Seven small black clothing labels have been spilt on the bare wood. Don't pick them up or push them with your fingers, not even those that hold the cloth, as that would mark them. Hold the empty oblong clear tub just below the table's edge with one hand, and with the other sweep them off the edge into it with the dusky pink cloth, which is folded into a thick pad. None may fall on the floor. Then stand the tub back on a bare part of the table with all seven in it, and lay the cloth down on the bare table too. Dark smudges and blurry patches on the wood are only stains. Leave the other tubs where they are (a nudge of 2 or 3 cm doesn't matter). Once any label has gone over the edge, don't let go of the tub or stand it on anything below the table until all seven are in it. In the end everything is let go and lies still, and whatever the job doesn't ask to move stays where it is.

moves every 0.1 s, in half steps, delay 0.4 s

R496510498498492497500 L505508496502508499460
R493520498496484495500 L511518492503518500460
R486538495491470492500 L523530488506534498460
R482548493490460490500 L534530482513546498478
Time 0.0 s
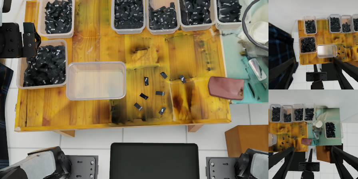C573 R579635319498588547600501501098 L429635320504589546600496500098

R478552494490450487500 L540526480519554496488
R471552494490444487500 L544524482524560495500
R466552495493442488500 L544526485524562495500
R466552495492442489500 L545528486524564495500
R469552496492442489500 L548530487522566493500
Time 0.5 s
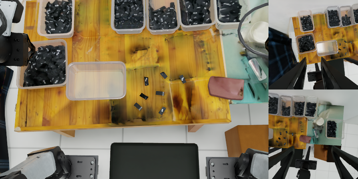C573 R578642317496592539599497516098 L432644316511590542599495484038

R469550496492442489500 L548528484522566493500
R471556494490442490500 L550528483524566492500
R471560494489442488500 L550528480524566492500
R474562495486442488500 L550528480524566492500
R475562494488442487500 L549528478524566492500
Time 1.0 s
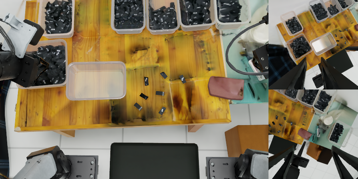C573 R574653315492595529587492548098 L438654312528587540587494451038

R477562492486444485500 L549530478524564492500
R477564490486444485500 L549532476523564490500
R477562490486444485500 L549532476520564490500
R480564490485444486500 L551532474520564490500
R482568489485444486500 L551540474518564487500
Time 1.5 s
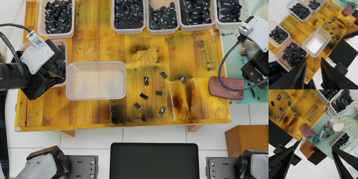C573 R568665313491598517562492578098 L445664308545584531560497420038

R480574487484444485500 L553550470515564486500
R482578486485452486500 L548554474513556488500
R486572488487460490500 L542550479512548489500
R493564490491470492500 L535542484512538489500
R495552494492476493500 L530534487509530488500
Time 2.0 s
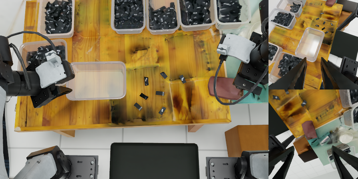C573 R565676313495600508535495594098 L450673304554581521532504405038

R495540494494482495500 L526524488506522488500
R495534494495486496500 L524518489503516488500
R497532490493490498500 L523514490502512486500
R498530487493494498500 L522514489500508487500
R498530484492494499500 L522514489499508488500
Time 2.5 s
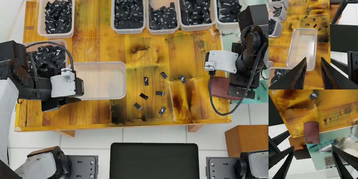C573 R563687312500600503516498599098 L454683302558580513511508401038

R498528484492496499500 L520512487498506487500
R498528484492496499500 L522512486498506487500
R498526484492496499500 L522510486496506488500
R497522482492496499500 L520504487496506488500
R497516482492496499500 L520500487496504488500
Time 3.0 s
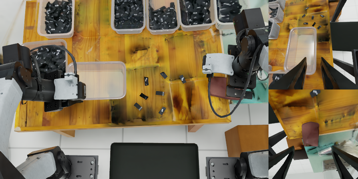C573 R563692313500600503513497599098 L454687302559580513507511401038

R497512482492496499500 L519498486496504488500
R498512481492496499500 L520496483495504486500
R498512481492496499500 L520494483495504486500
R498512481490498500500 L520494483493504488500
R500510483492498499500 L518496484494502489500
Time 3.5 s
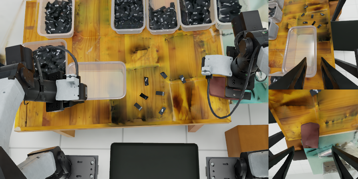C573 R563693313500600504512496599098 L455689302559580513506511401038

R499506486493498500500 L514496485494502492500
R499502488 L509498486494502495500
R500500490 L504498489495500496500
R501500492 L501498492
R500500493 L501500494
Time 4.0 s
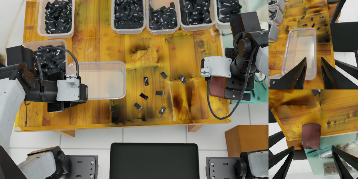C573 R562695312501600502511498599098 L457689302562577512505511401038

R500500493
R501500494
hold
hold
hold
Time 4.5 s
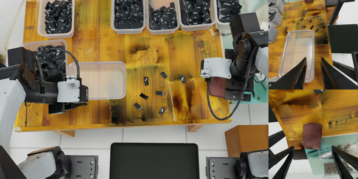C573 R563695311501600500510500599098 L457688300564576510505509401038

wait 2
R497514500 L500516503
R496530501500502500500 L502532506498502501500
R496542501 L503542508
R494542512506504501500 L502542519507504502500
R493534520511504502500 L499534526512502503500
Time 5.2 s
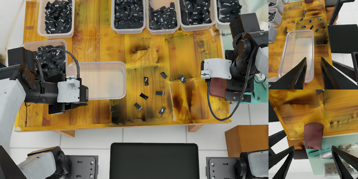C573 R563696310501600498510502599098 L458689300564576509505507400038

R492526526513504500500 L499528528514502505500
R492518526511504502500 L499520528514502505500
R491516524511504502500 L498518527511500504500
R494518522511504502500 L498520524510500503500
R493520518510504500500 L498522521508500504500
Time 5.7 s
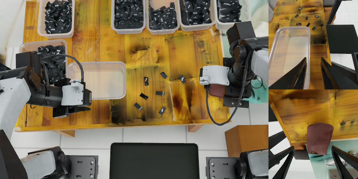C573 R563702308501600495510505599098 L459696298565576505503504400038

R492520519508504501500 L498522521508500504500
R493516520508504501500 L497516522510498503500
R494510522510506500500 L496512521510498503500
R494504519511506502500 L496508518508498504500
R494502519510506500500 L496504518507498502500
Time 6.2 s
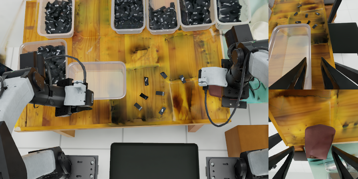C573 R563706308501600495509505599098 L459699300565576505501505400038

R495502516508504501500 L496504518507498502500
R494500519508504501500 L496504518507498502500
R496500515508504501500 L496504515505498504500
R497500510506502501500 L497502510
R499500506 L498502504
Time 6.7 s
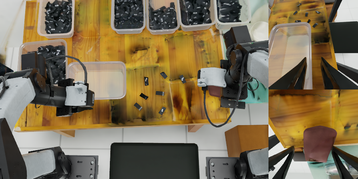C573 R562707309501600496510504599098 L459700300565576506501507400038

hold
hold
hold
hold
R500498500500500500460 L499500498500500500462
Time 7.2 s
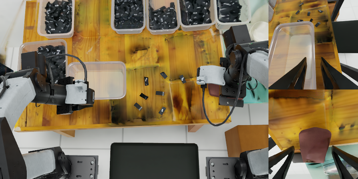C573 R562707311501600500512500599098 L459700302564576508502509400038

R500498500500500500460 L500500500500500500462
R500498500500500500460 L500500500500500500485
R500498500500500500471
R500498500500500500477
R500498500500500500477
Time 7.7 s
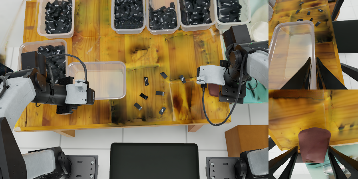C573 R562707311501600500512500599057 L459700302564576509502510400002

R499498498500500500477
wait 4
R500486500 L505482484
R500472500 L514462469
R490462507 L533460448
R479454516 L551462432
R472452523503498500490 L560474420494496495498
R466464525500496500490 L561484424491494494498
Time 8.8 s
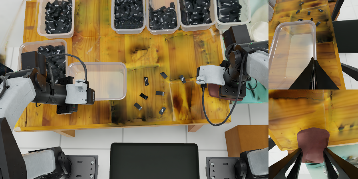C573 R562707310501600499512501599054 L459699302563577509502510401002

R462478526 L561490432492490496498
R456490528496496498490 L560494437492488496498
R467500520494498499490 L542494463495486496498
R469504518493498498490 L544490475499482496498
R466502525 L552490479502482496498
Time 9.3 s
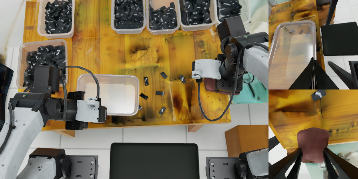C573 R556700315500600503508497600054 L471695286563577507497511401002

R455502534496498498490 L564490465505486494498
R465502526 L550484487507482492498
R468502524496498498490 L554482495507478490498
R466504525496498498490 L562480493507476490498
R457504532498496497490 L576480475510482487498
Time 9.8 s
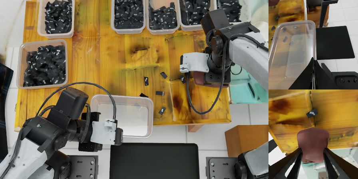C573 R547700320500600502505498600054 L480697271561580500494505400002

R466506525 L567472492511478484498
R468504524496498498490 L572472499510474483498
R468506527496498498490 L576474495508472481498
R458506534498496497490 L591472475507480480498
R466506525 L583464488506480475498
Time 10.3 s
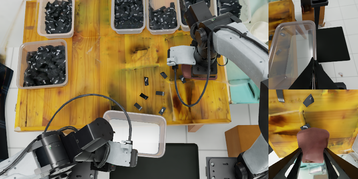C573 R538700326500600503501497600054 L489698260558582501493506400002

R467510522495498496490 L588474497507478470498
R465512524495498496490 L595486497506480468498
R458516531495498496490 L602502483505486466498
R459522526496498495490 L587526490503488468498
R464526519496498495490 L576536501502488466498
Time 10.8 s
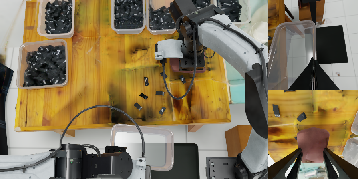C573 R532700331499600503499497600054 L494704254551586505497507400002

R471528514496500495490 L573534508501490464498
R481522512496502495490 L576506505501494462498
R485522514 L584504505500496460498
R487520512 L586508505500496460498
R488522511 L579520508501496464498
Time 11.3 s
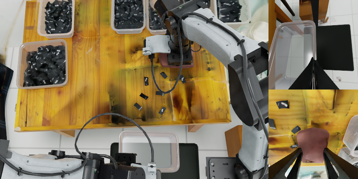C573 R523703335499600503496497600054 L498719251549587509501510400002

R492520509 L583498518501498464498
R496516508 L595468527501498462498
R500512510 L601450532500498463498
R500510510 L592454523502502469498
R500510510 L573462518502506476498
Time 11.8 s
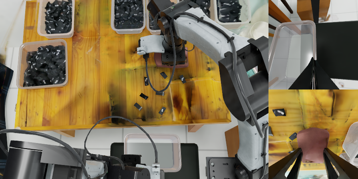C573 R520705336500600502497498600054 L501731251549586509502510400002

R502510506 L555470516503508480498
R504506502 L552474519502506483498
R506502501 L552474519502506483498
R504500502 L553472518502506483498
L549474518502506483498
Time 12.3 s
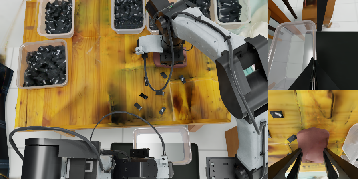C573 R519706337500600502497498600054 L510728257556582511506509401002

L544476515504506485498
L540478510502506486498
L539478506502506486498
L538478507502506486498
L535480506503506488498
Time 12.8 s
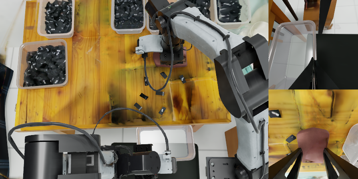C573 R520706337501600502497498600054 L512727259558581511507509401002

L535480506503504488498
L531482504503504488498
L522484503502502489498
L515488504501502492498
L511490502501500494498
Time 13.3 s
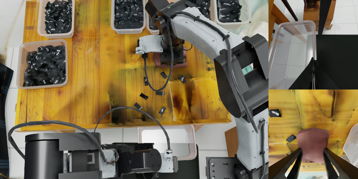C573 R520706337501600502497498600054 L515726260559580510505509401002

L507494500
L504496499
L503496500
hold
hold
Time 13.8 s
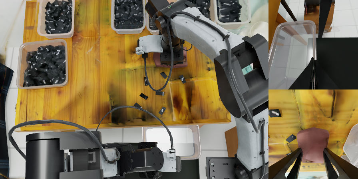C573 R520706337501600502497498600054 L517725260562578510504509401002

hold
R500508500
R500514500
R500514487
R501512474
R505510446
R505506419
R504506402
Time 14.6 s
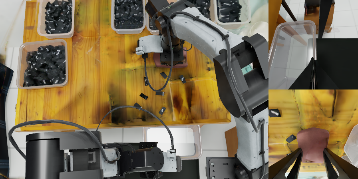C573 R520707337502600501497499600054 L517725260562577510504509401002

R501502402
R502502406
R505502409
R503502410
R502500409
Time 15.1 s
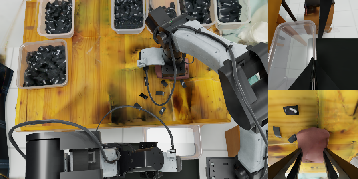C573 R521708324502600501497499600054 L517725260562577510504509401002

R502500406
R504500405
R505500406
R505498409504504505490
R505498419504504505490
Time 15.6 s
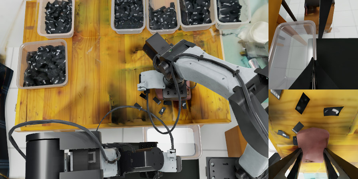C573 R521708304503600500496500600054 L517725260562577510504509401002

R503498430504506505490
R500498460505506506490
R500498480503506508490
R498478501503504508490
R496460511503504508490
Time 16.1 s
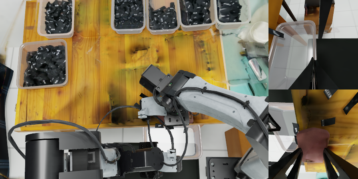C573 R522708289504600500495500600054 L517724260563577510504509401002

R480456537503502508490 L486502498
R467456562504502509490 L473502498
R465468566503500508490 L464504499
R470490563 L453506498
R473500560496494498490 L453504498
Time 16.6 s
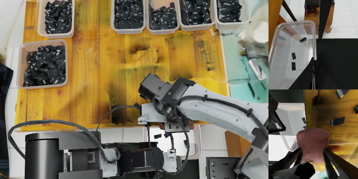C573 R521706288504600500497500600054 L517724260563577510504509401002

R469500566497494500490 L457500500
R466498571498494501490 L463496500
R466496571498494501490 L464496502501500494498
R468496567498492501490 L466494501501500494498
R468498567498494501490 L464496499501502494498
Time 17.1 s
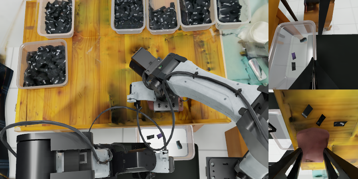C573 R512703305502600502500498600054 L509725259560579510504509401002

R468498567497494500490 L469494498501502494498
R469498566497494500490 L469496498501502494498
R470500567497494500490 L480496497501502494498
R472502566496494498490 L492496499501504494498
R474504559496494498490 L497494500501504494498
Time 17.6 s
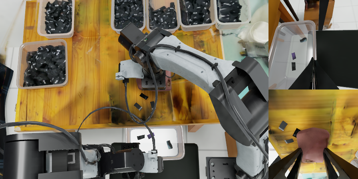C573 R505703320501600503499497600054 L502725260560579511505509401002

R484518539496494498490 L499496498501504494498
R497530520495494496490 L498496497501504494498
R505530504495496496490 L496498498
R504526502 L496500498
R504514489
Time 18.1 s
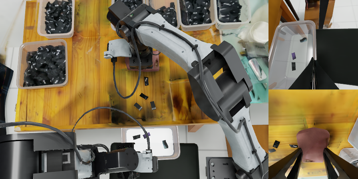C573 R496704335500600504499496600054 L500725260561578511506509401002

R503508478 L499502498
R506508448 L494506499
R511508422 L492508499
R509508408 L493508500
R501506404 L497504500
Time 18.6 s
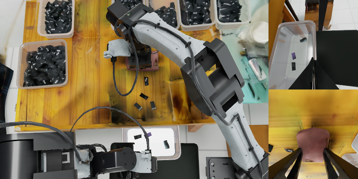C573 R497708335502600502498498600054 L501723260564576510504510401002

R498506404
R501506407
R501504407
R501504407
R501504402
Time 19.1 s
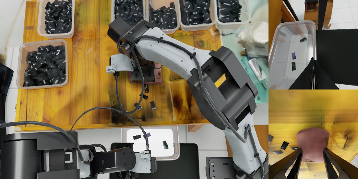C573 R499708318503600502497498600054 L500724259563577510504509401002

R503504403
R502504429
R503502440
R503502448499504506490
R504502445
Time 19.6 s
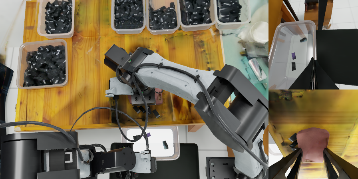C573 R499708303503600502496498600054 L500724259563577510504509401002

R502502446
R502502459
R502502466
R503502468
R502502466
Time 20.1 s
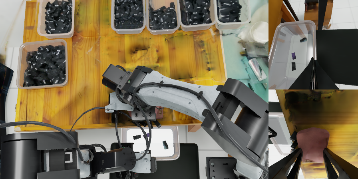C573 R500708294503600503497498600054 L500724259563577510504509401002

R502502463
R502502466
R502502466
R502502473
R503502478
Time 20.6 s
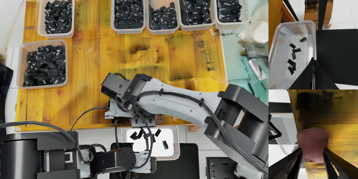C573 R500708290503600503497497600054 L500724259563577510504509401002

R502502483
R502500483
R502500483
R502500483
R502502486
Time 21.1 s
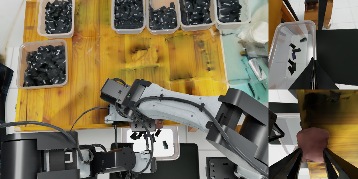C573 R500708288503600503498497600054 L500724259563577510504509401002

R498500491
R496500495
R496500495
R498500497
R498500497
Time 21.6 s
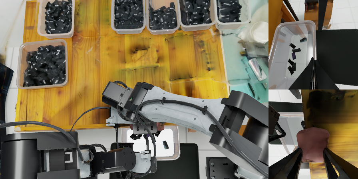C573 R500708286502600503497497600054 L500724259563577510504509401002

R496500498
hold
hold
hold
hold
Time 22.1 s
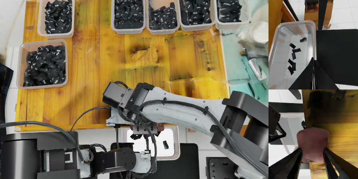C573 R500708286502600503498497600054 L500724259563577510504509401002

R503482510 L500500483
R510466520498500501490 L501500464
R533460538 L500494450
R555454554499498498490 L497488452501494502498
R562456559 L496484468501488502498
R575468554502492496490 L493460490502486499498
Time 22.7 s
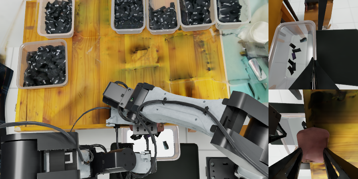C573 R500708285501600501498499600054 L500724257563577508502509400002

R582480546502490493490 L484444509502486503498
R587486543502488493490 L479436516504488505498
R589488549502490493490 L471438514504492512498
R590486550504488495490 L456452515507494522498
R584486549504488495490 L452460516506496525498
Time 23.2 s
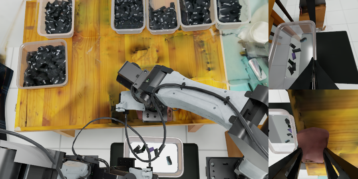C573 R510704294498600499501501600054 L502717248567574506502507400002

R586488548504488495490 L451456522507496522498
R584488549504486495490 L452454526506498521498
R583488548504486495490 L456454528506498518498
R583492548504486495490 L453472548505500516498
R581496545504486495490 L451494564504504515498
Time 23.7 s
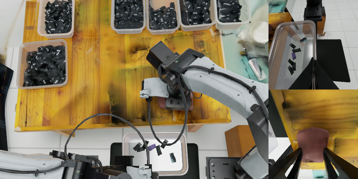C573 R527704305499600499502501600054 L502699249568573508504507400002

R573500540504488495490 L451508564504508512498
R550510530504488495490 L455510556502516509498
R531522522504488495490 L460512547500524507498
R521528514504488495490 L466512541499524506498
R518524511502492493490 L470510537500526503498
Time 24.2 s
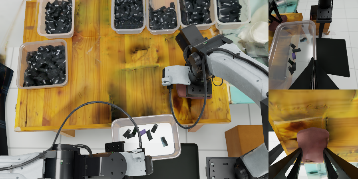C573 R540704312499600498502502600054 L496693263564575517515509402002

R517516512501494494490 L476506538500528500498
R515508514501494494490 L480504537499526498498
R516506511500496493490 L488496534501526494498
R514506509500496493490 L499490526504528492498
R514506509500496493490 L503488520504524489498
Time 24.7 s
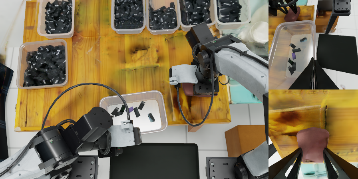C573 R542707313498600500499500600054 L488696278560578517516509402002

R514504509500496493490 L504488519506520491498
R513502510501498494490 L506486518507518490498
R510502510501500494490 L510486513506516491498
R506500505 L510490507506514491498
R504500502 L511496502506512491498
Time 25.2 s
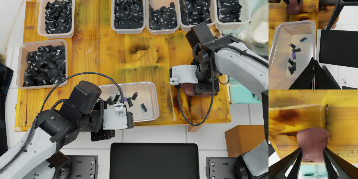C573 R543708314499600499497501600054 L483699286559580511510506401002

L510500503503508490498
L508504501503508490498
L507510500501508492498
L506508495501508492498
L504508489500508493498
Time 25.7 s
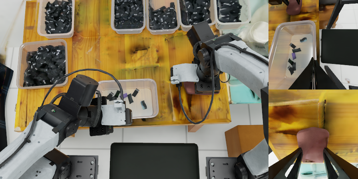C573 R544708315500600500497500600054 L483699288560579511507508401002

L505504486498506494498
L504504485498506494498
L504504485496506495498
L504504485496506495498
L502502486496506495498
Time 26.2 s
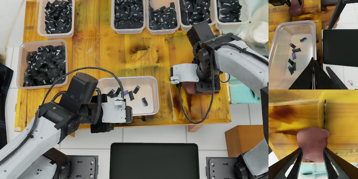C573 R544708315500600500497500600054 L483700290561578512507510401002

L502502489498504497498
L500502493
L499500496
hold
hold
